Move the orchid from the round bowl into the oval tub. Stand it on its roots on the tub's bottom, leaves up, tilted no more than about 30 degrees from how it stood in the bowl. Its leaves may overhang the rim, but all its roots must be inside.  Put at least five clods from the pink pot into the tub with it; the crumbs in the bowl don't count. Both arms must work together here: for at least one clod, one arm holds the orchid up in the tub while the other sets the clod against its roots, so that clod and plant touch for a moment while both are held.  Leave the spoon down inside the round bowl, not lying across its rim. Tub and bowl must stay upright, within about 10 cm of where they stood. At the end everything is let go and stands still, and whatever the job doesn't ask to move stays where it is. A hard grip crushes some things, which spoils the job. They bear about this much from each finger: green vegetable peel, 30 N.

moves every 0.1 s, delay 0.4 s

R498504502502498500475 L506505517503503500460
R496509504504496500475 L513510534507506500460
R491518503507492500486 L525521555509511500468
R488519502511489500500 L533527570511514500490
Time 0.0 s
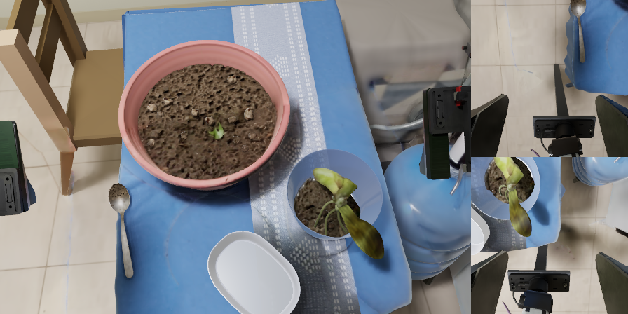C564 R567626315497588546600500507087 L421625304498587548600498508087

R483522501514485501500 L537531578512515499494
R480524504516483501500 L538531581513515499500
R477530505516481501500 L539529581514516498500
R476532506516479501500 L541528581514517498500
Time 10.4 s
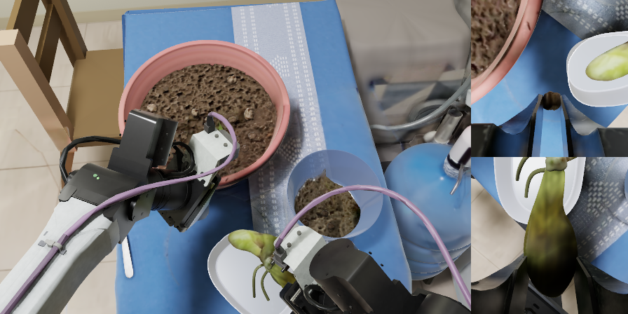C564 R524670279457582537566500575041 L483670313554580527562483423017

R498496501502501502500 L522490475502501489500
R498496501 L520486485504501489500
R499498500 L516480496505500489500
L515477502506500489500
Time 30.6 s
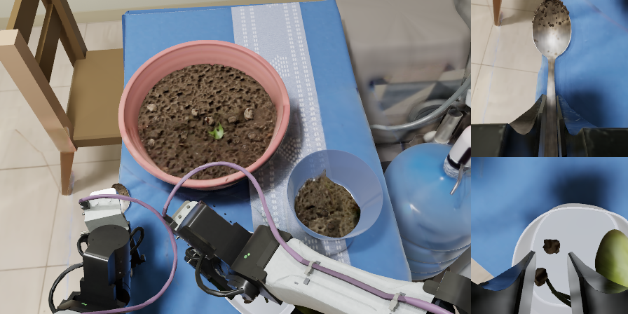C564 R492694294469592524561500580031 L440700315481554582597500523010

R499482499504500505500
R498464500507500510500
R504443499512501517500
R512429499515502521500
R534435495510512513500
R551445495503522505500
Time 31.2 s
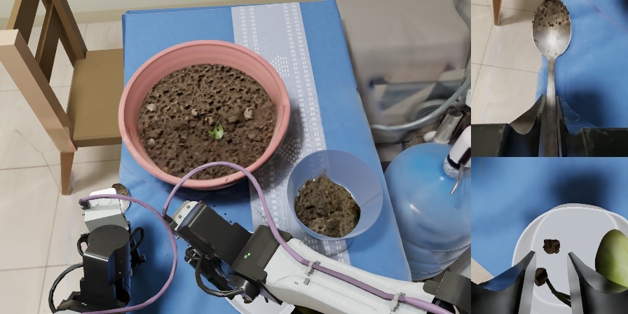C564 R491693294468592524561500579031 L440700315481554582597500523010

R570463495496530498500 L499491495497500501500
R580468496494534496500 L498482490494500501500
R586474496494535497500 L499466485494502501500
R588479495495535497500 L501454485495503501500
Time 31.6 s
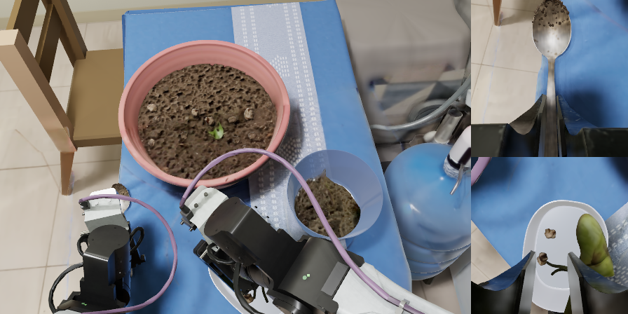C564 R495671294452579538564502577031 L440700315481554582597500523010

R589486494495533497500 L501445480495505501500
R587490493495531497500 L501445472492507502500
R583491493495528497500 L507440468491509502500
R577490493496524498500 L512437466491510502500
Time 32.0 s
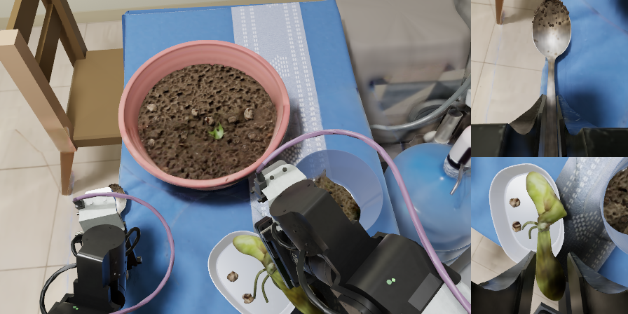C564 R518661296468582547585503552031 L440693313481554582597500523010

R568490494497520498500 L537449473491518502500
R560491494498517499500 L558462481492524503500
R548492495499512499500 L573482488492527503500
R540493498499510499500 L577490495493526503500
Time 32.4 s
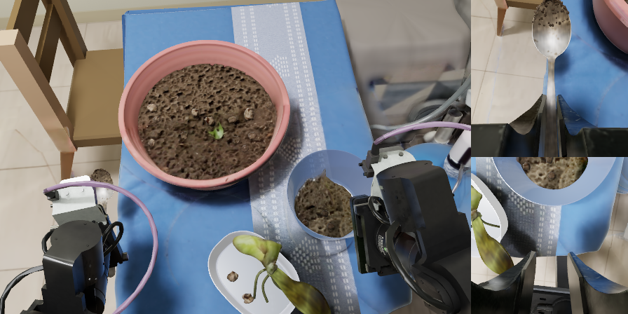C564 R548657297492585551599502513031 L441670310484551585598497520010

R527495500499506499500 L577495500493524502500
R518496501500503500500 L578490502495524501500
R508498500 L579488505495525500500
R502496500 L581489508494527500500
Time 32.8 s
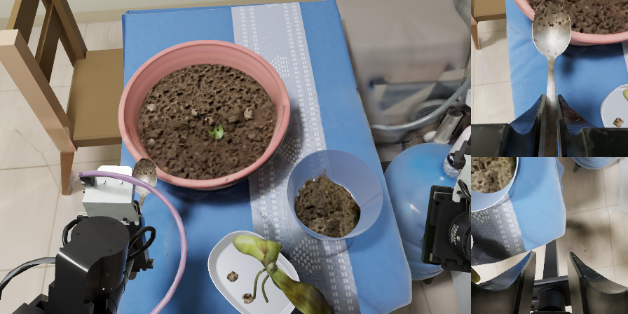C564 R570655297507587549599500485031 L462656307507554584600499492010

R499496501502497500500 L578495511491528504500
R498496501 L576500512488529507500
R498496501 L571503512486529509500
R499497501 L566507509484529510500
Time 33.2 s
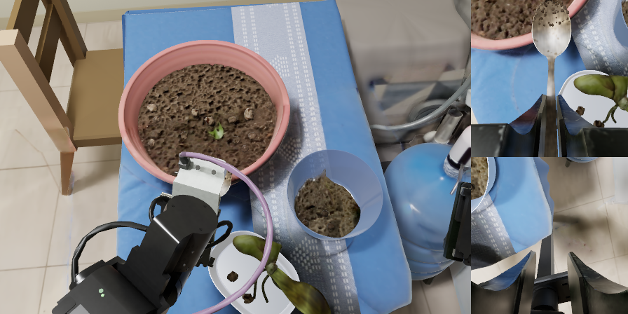C564 R576655297511588546598500478031 L486658309525563574595501467010

R499497501 L556515505483528512500
R499497501 L549521501483527513500
R500497500 L537530494481520516500
R500498500 L527537490480513518500
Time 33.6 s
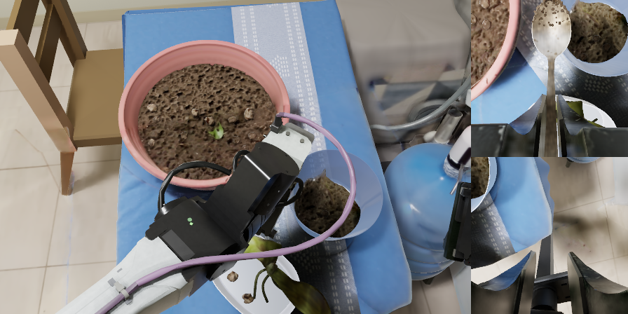C564 R576655297510588546598500480031 L511659318537571559584501446010

L518537488482508517500
L511535487485506514500
L501523485488505510500
L496511485491504507500
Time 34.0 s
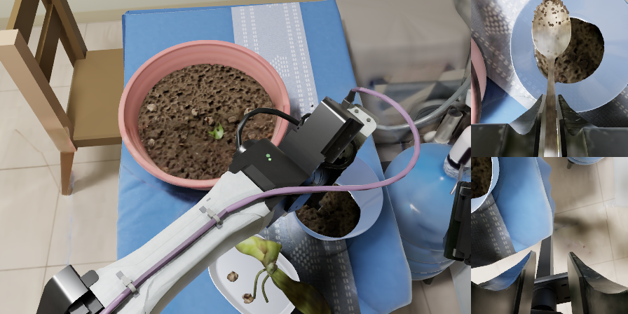C564 R576654297509588547598500481031 L529666325539582542572501431010

L495502486493504504500
L497499488495504503500
L498511489493504504500
L498522489492504506500
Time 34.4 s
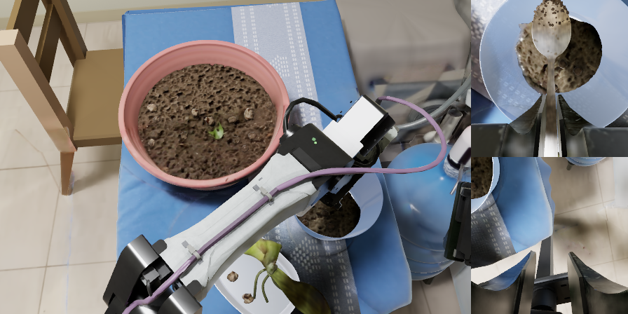C564 R576654297509587548598500481031 L535676326531589532570501429010

L498529491492503507500
L497532491492503507500
L497526491494503505500
L497519491495503503500
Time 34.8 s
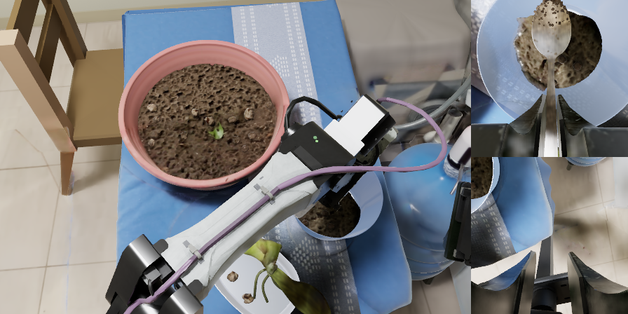C564 R576654297509587548598500481031 L534676325530590530570501428010

L498512492496503502500
L499510493497503502500
L500507494497503501500
L500507494497503501500
